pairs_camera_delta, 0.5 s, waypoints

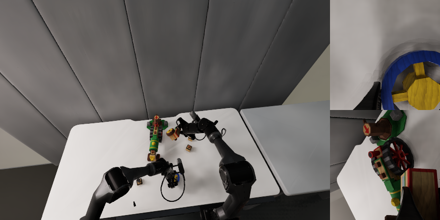R 85 115 925, -48 18 86, 59 79 16, 31. L 48 404 948, 28 58 77, 22 74 -64, 78. Camera 1007, -3 -65 -76

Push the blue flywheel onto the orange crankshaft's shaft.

R: position x=-2 y=+30 z=-2 rotation rx=-6.6 ry=+1.9 rz=+5.9 grip=-31 | L: position x=-7 y=-11 z=-14 grip=-40
